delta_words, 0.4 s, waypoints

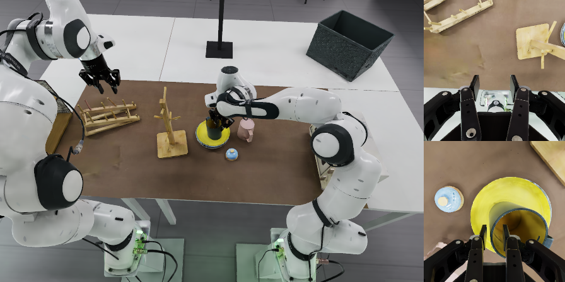R 54 927 690, -6 99 -10, -81 0 58, 28. L -398 639 651, 0 100 0, 100 0 0, 50. Camera 1040, 1 84 55, 100 -2 0

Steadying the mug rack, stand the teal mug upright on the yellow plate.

R right 7 up 41 near 3 tipaway 1 cw 3 tipright 1 open 6 L right 0 tipaway 0 close 1
